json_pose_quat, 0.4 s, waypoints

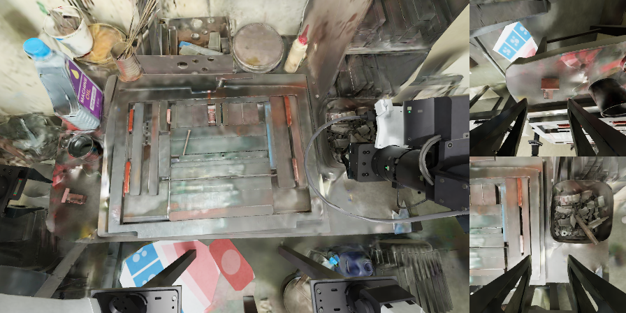R 307 -237 158, 40 0 -92, 1 -100 0, 54. L 265 488 49, -4 -24 -97, 98 -19 0, 61. Camera 194 29 605, 26 -2 -97, -4 -100 1
{"right": {"position": [0.307, -0.237, 0.158], "rotation": [0.000, 0.979, 0.005, 0.204], "gripper": 0.054}, "left": {"position": [0.265, 0.488, 0.049], "rotation": [0.081, 0.764, 0.633, -0.095], "gripper": 0.061}}

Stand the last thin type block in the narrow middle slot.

{"right": {"gripper": 0.055}, "left": {"position": [0.260, 0.481, 0.039], "rotation": [0.091, 0.756, 0.639, -0.113], "gripper": 0.062}}
